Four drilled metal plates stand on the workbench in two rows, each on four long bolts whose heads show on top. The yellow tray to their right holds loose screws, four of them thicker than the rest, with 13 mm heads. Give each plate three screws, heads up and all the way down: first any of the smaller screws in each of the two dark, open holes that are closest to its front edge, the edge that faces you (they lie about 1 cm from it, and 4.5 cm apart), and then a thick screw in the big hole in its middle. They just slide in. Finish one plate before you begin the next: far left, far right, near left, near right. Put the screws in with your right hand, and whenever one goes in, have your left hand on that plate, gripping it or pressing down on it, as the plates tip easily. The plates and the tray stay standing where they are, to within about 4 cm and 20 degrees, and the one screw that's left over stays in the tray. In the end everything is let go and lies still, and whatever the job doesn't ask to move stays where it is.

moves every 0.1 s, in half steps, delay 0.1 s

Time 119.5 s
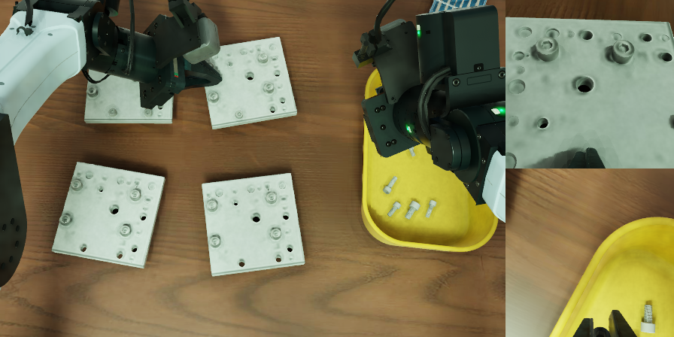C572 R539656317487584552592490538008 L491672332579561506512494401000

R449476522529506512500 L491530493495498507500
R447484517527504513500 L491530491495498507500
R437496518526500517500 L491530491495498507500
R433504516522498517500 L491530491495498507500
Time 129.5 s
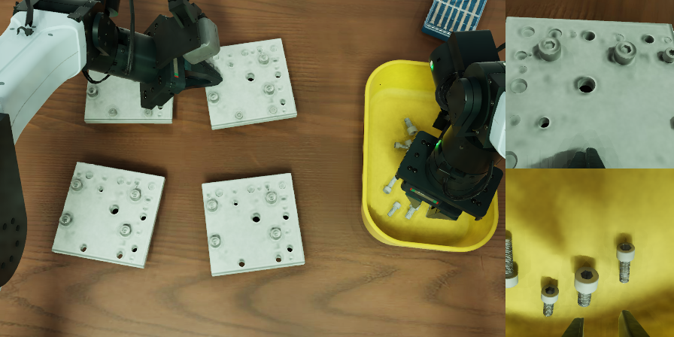C572 R556673287495598483586496449016 L491672332579560506512494401000

R501500520510508501500 L489530493495498509500
R502496516510508501500 L489530493495498509500
R502494514508508501500 L489530493495498509500
R502494514508506501500 L489530493495498509500
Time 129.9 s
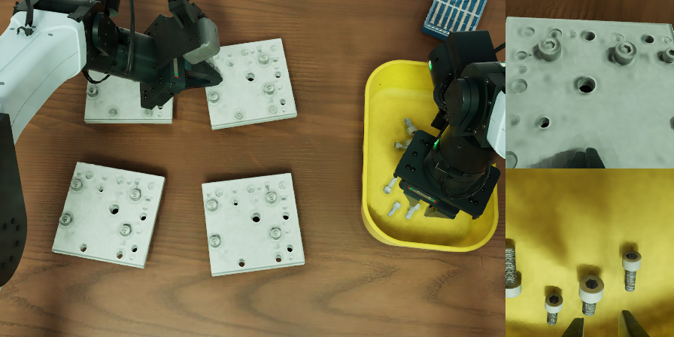C572 R556674288494599484585496448016 L491672332579560506512494401000

R504494515508506501500 L491530493495498509500
R504494515510506501500 L489530493495498509500
R502494512508506501500 L489530493495498509500
R501492504506504503500 L489530493495498509500
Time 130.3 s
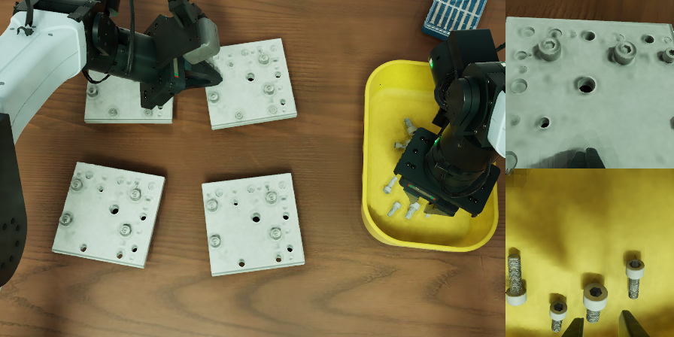C572 R556675289494599486584498446016 L491672332579560506512494401000

R500492502 L491530493495498509500
R500492502 L489530493495498509500
R500492500 L489530493495498509500
R500494498 L489530493495498509500
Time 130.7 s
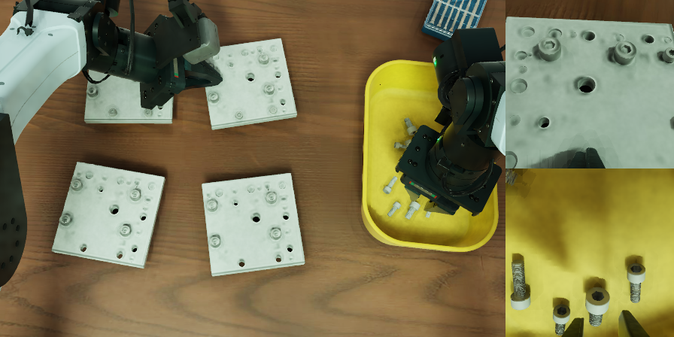C572 R556674289493599487584499445016 L491672332579560506512494401000

L489530493495498509500
L489530493495498509500
L489530495495498509500
L491530493495498509500
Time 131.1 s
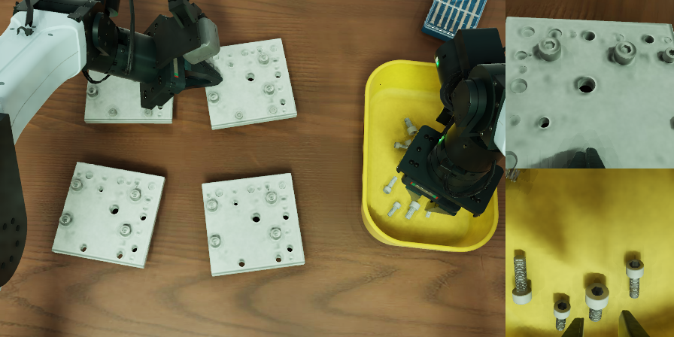C572 R556674289493599488584500445016 L491672332579560506512494401000

L491530495497498510500
R499510504 L489530495497498510500
R497518508498500502500 L489530493495498509500
R498526504 L489530493495498509500
R498532502494500501500 L489530493495498509500
R498536498490500501500 L489530493495498509500
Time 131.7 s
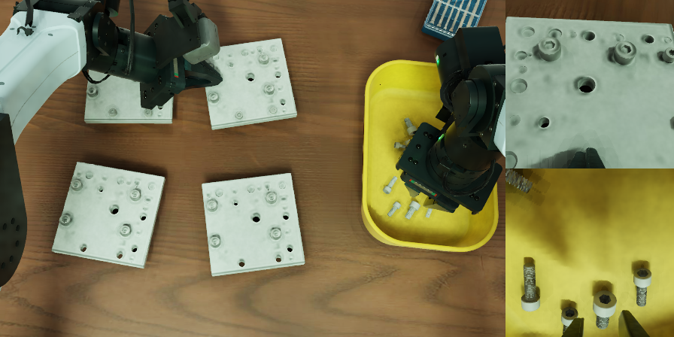C572 R556675291492599490584502445016 L491672332579560506512494401000

R499538490486500500500 L489530493495498509500
R499536490486500500500 L489530493495498509500
R499532490488500500500 L489530493495498509500
R499530492490500501500 L489530493495498509500
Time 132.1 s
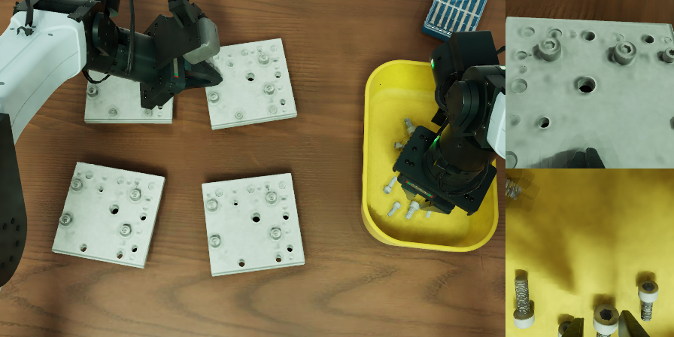C572 R555678290492599487584500445016 L491672332579560506512494401000

R499528492490500501500 L489530493495498509500
R501526492490500499500 L489530493495498509500
R501524492490500499500 L489530493495498509500
R501522492492500499500 L489530493495498509500
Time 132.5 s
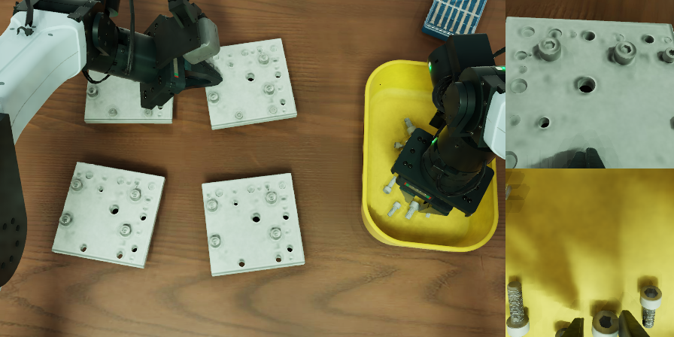C572 R555679290491599486584499445016 L491672332579560506512494401000

R501520494492500499500 L491530495495498509500
R501520494492500499500 L491530493495498509500
R501520494492500499500 L491530495497498510500
R501514496 L489530495495498509500
R500506500 L489530493495498509500
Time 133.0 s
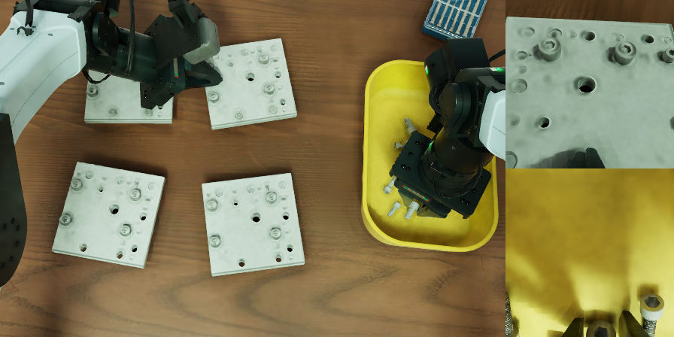C572 R555681289492598483584498445016 L491672332579560506512494401000

L489530495495498509500
L489530495495498509500
L491530495497498510500
R500502502500500500494 L491530495497498510500
R500502502500500500494 L489530493495498509500
R500502500500500500492 L489530493495498509500
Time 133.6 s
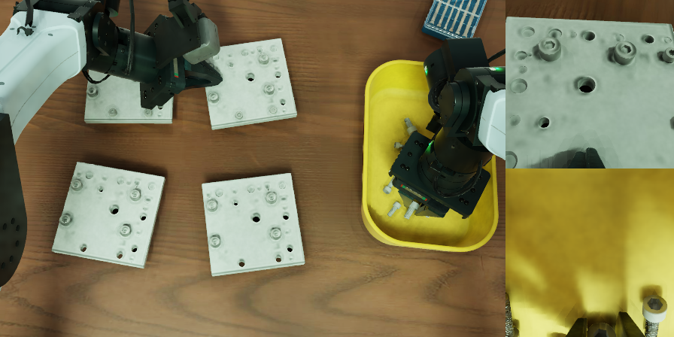C572 R555681289491598483584498445013 L491672332579560506512494401000

R500502500500500500495 L489530493495498509500
R500502500500500500493 L489530493495498509500
R500502498500500500495 L489530493495498509500
R500502500500500500495 L489530493495498509500
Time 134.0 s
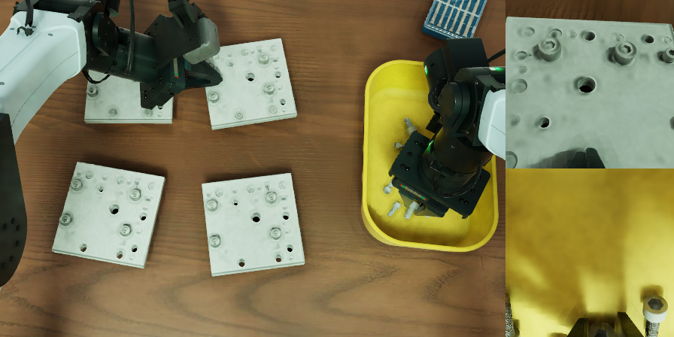C572 R555681289491598483584498445012 L491672332579560506512494401000

R499480508508500499504 L489530493495498509500
R500458516516500500500 L489530493495498509500
R499432524526500501500 L489530493495498509500
R498406532534500500500 L489530493495498509500
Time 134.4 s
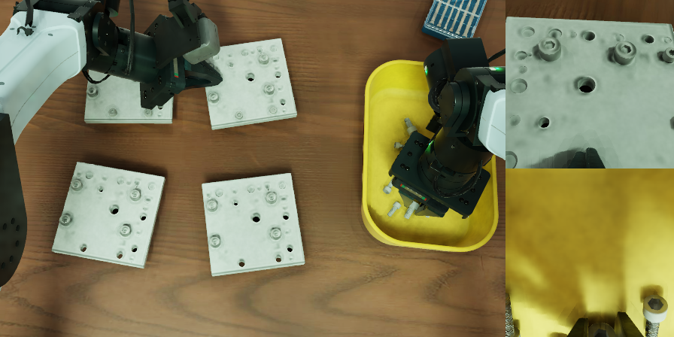C572 R555680290491598484584499445012 L491672332579560506512494401000

R496394530539490497500 L491530493495498509500
R497398520536482490500 L491530495495498509500
R492402519534472484500 L489530493495498509500
R485400520535466480500 L489530495495498509500
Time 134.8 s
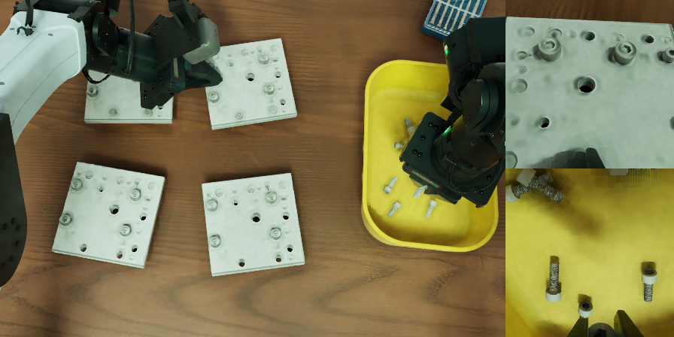C572 R555666294494600502587506451012 L491672332579560506512494401000

R468410532537462481500 L491530495497498510500
R458416547539462481500 L491530495497498510500
R448430560541462481500 L489530493495498509500
R443440565543462481500 L489530493495498509500
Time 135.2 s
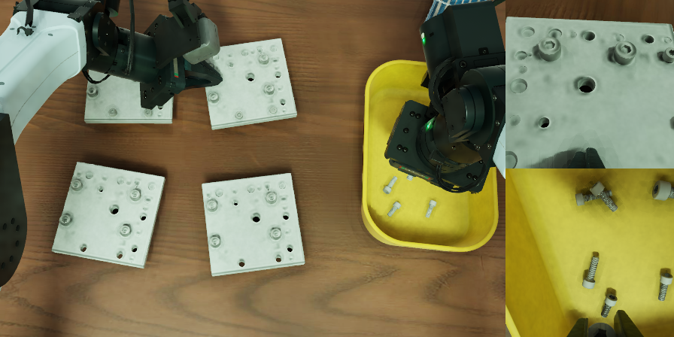C572 R548660299499599515594506467012 L491672332579560506512494401000

R442446563542464483500 L489530493495498509500
R442450561542464485500 L489530493495498509500
R440456561540464487500 L489530493495498509500
R440466557538464487500 L489530493495498509500
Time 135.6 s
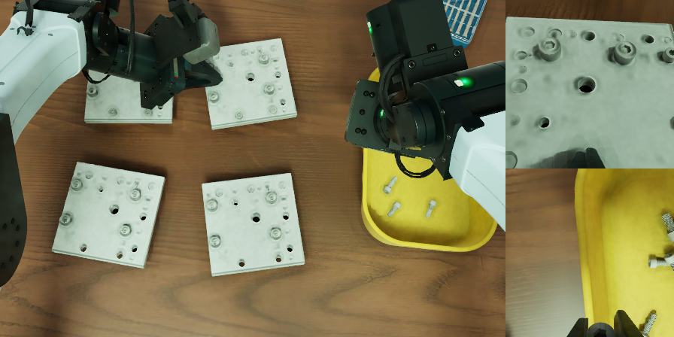C572 R538656311499593537599507486012 L491672332579560506512494401000

R439476553536466486500 L489530493495498509500
R442488547532466486500 L489530493495498509500
R442498541530466488500 L489530493495498509500
R441504537530466490500 L489530493495498509500
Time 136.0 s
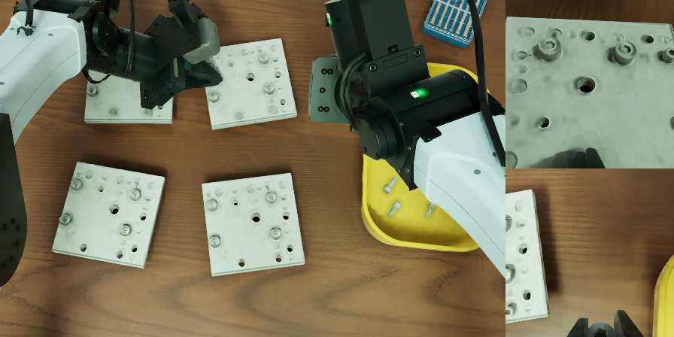C572 R527653323493582556600506504012 L491672332579560506512494401000

R437506536530464490500 L489530493495498509500
R435508534529464492500 L489530493495498509500
R431512532529464494500 L489530493495498509500
R426516527527462497500 L491530495495498509500
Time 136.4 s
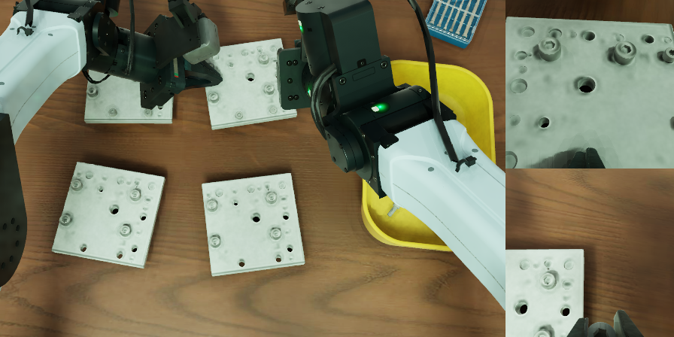C572 R517654333484569570598503520012 L491672332579560505512494401000

R447514507515470496500 L491530495495498509500
R450524494514472498500 L491530495497498510500
R451524492518472502500 L491528495497498510500
R451530490516472502500 L489530493495498509500
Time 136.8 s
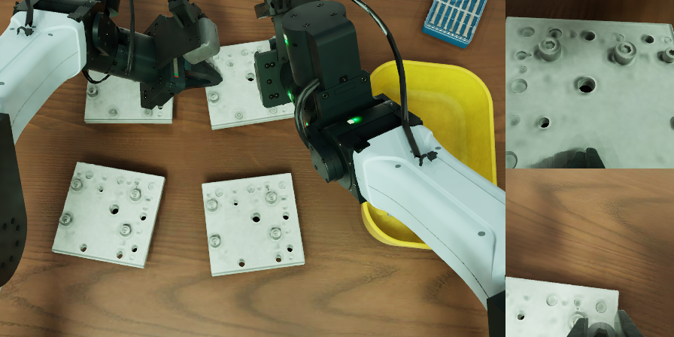C572 R510657337474559577595501531012 L491672332579560505512494401000

R464540483508476499500 L489530493495498509500
R474532483508482497500 L489530493495498509500
R478522483508486499500 L489530493495498509500
R482518486506488499500 L489530493495498509500
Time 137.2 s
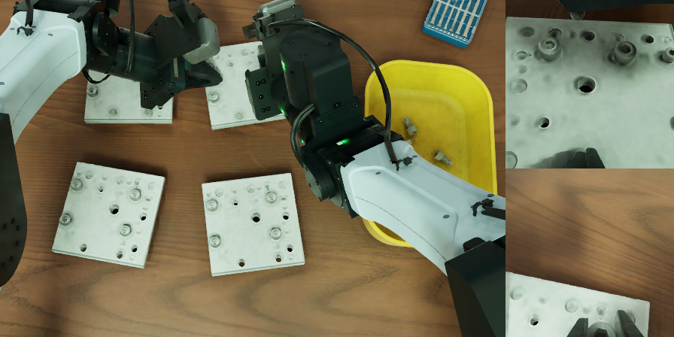C572 R507664337468555578593500538012 L491672332579560505512494401000

R482516486504488499500 L489530493495498509500
R482510486504490499500 L491530493495498509500
R482508486502490498500 L489530493495498509500
R480508485502490500500 L489530493495498509500
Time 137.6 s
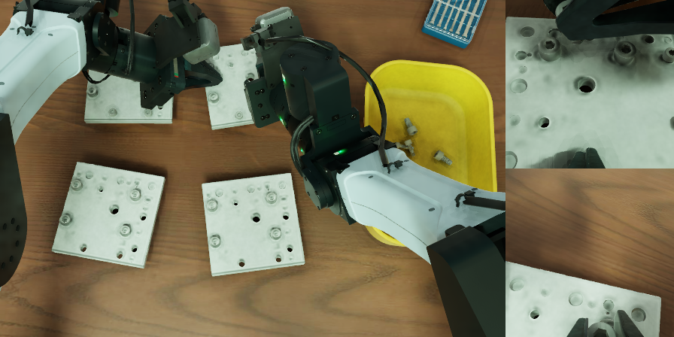C572 R507667337467554578592499540012 L491672332579560505512494401000

R480506485502488500500 L489530493495498509500
R482504484500490500500 L489530493495498509500
R484498484500492500500 L489530493495498509500
R485492488502492500500 L491530493495498509500
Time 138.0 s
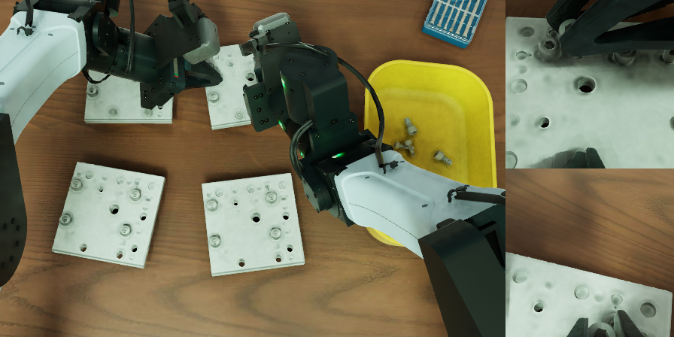C572 R506669336465554577591500541012 L491672332579560505512494401000

R485492488502492500500 L489530495495498509500
R485492488502494500500 L489530493495498509500
R487492488502494498500 L491530495497498510500
R487490490502494498500 L491530495497498510500
